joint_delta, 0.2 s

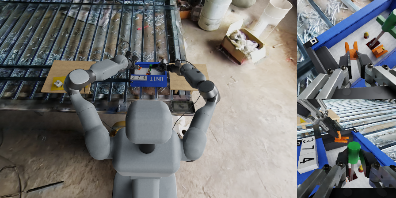R joints 29 63 -98 45 106 14 -53, 730 -26 186, 35 89 -31, 93 -37 -4, 22. L joints -48 -62 98 -74 -119 29 -2, 725 83 170, 52 -34 -78, -53 -85 1, 11. Camera -197 8 1206, 51 -1 -86, 2 -100 3

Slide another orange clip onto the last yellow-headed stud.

R500500500500500500500478 L497485524518502491526489
